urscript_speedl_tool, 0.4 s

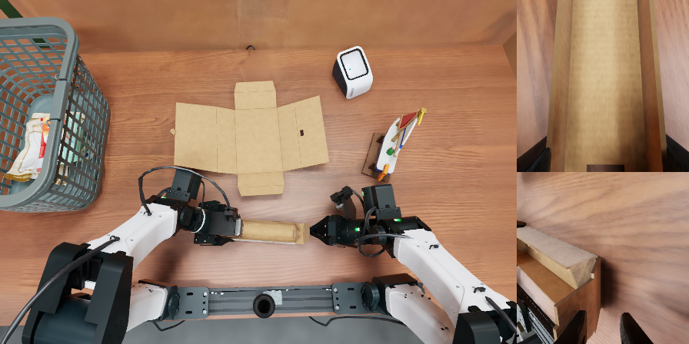R 142 756 98, -73 68 6, 68 73 -6, 21. L -74 779 110, 62 78 -5, -7 -1 -100, 53. Camera 793, 0 95 33, 100 0 0

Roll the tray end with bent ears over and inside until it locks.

speedl(in_tool([0.004, -0.028, 0.034, 0.01, 0.01, 0.00]), a=5) # right
rq_move(198) # right
speedl(in_tool([0.000, 0.000, 0.000, 0.00, 0.00, 0.00]), a=5) # left
rq_move(124) # left
